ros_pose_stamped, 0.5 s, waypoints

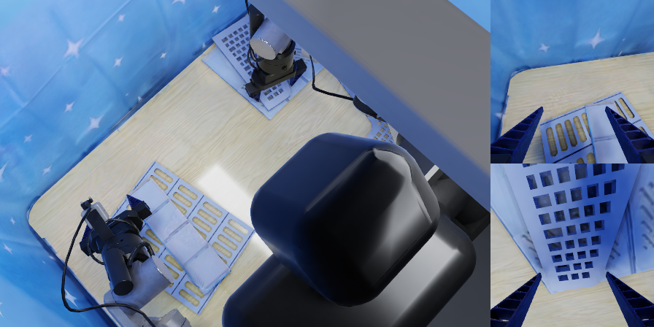R 405 -328 26, 0 1 -100, -30 -95 -1, 103. L 441 203 111, 79 -16 -59, -18 -98 3, 103. Camera 89 97 1156, 19 -19 -96, -70 -71 0
right_pose: {position: {x: 0.4055, y: -0.3275, z: 0.0258}, orientation: {x: -0.988, y: 0.152, z: 0.002, w: 0.003}}
right_gripper: {position: 0.1027}
left_pose: {position: {x: 0.4409, y: 0.2034, z: 0.1105}, orientation: {x: 0.889, y: -0.072, z: 0.449, w: 0.052}}
left_gripper: {position: 0.1034}

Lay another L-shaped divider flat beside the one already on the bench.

right_pose: {position: {x: 0.4059, y: -0.3275, z: 0.0254}, orientation: {x: -0.989, y: 0.148, z: 0.000, w: -0.001}}
right_gripper: {position: 0.0729}
